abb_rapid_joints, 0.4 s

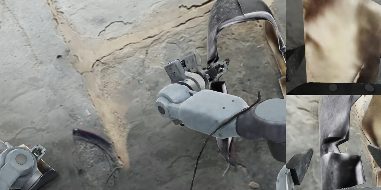R joints -15 76 -72 47 94 -19 68, 577 -289 69, 49 -62 -61, -5 -72 69, 88. L joints 42 -33 32 -95 -124 3 -58, 360 339 81, 18 14 -98, 64 -77 1, 101. Camera 102 38 1428, 29 -5 -95, -18 -98 0
T_ROB_R: MoveAbsJ [-14.8,76.0,-72.3,46.9,94.2,-19.5,67.6], vmax, fine, tool0;
T_ROB_R: g_MoveTo 87.5;
T_ROB_L: MoveAbsJ [41.6,-32.8,32.5,-94.9,-123.9,2.8,-58.3], vmax, fine, tool0;
T_ROB_L: g_MoveTo 101.4;

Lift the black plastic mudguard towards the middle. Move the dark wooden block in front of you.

T_ROB_R: MoveAbsJ [-14.9,75.9,-72.3,46.9,94.2,-19.5,67.5], vmax, fine, tool0;
T_ROB_R: g_MoveTo 86.3;
T_ROB_L: MoveAbsJ [41.7,-33.2,32.6,-94.4,-123.8,3.1,-58.0], vmax, fine, tool0;
